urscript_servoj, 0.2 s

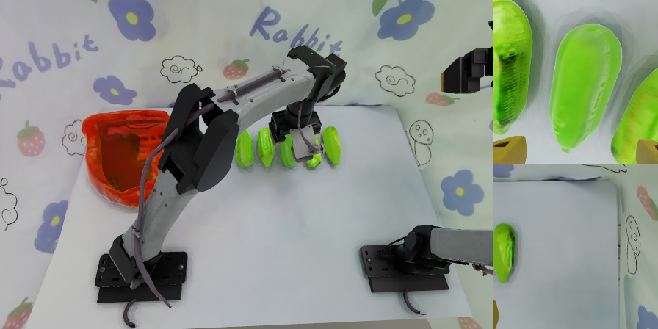R joints -13 77 98 -83 -5 -11, 277 -357 310, 46 -1 -89, -1 -100 1, 94. L joints -50 135 125 -75 0 118, 306 -58 90, 6 -6 -100, -21 98 -7, 59. Camera -51 93 640, 45 -4 -89, -4 -100 3
servoj([-0.2201, 1.3504, 1.7017, -1.4537, -0.0824, -0.1928]) # right
rq_move(0) # right
servoj([-0.8784, 2.3478, 2.1761, -1.3142, 0.0028, 2.0531]) # left
rq_move(96) # left

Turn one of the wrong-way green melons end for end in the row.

servoj([-0.8744, 2.3549, 2.1850, -1.2943, 0.0013, 2.0476]) # left
rq_move(98) # left
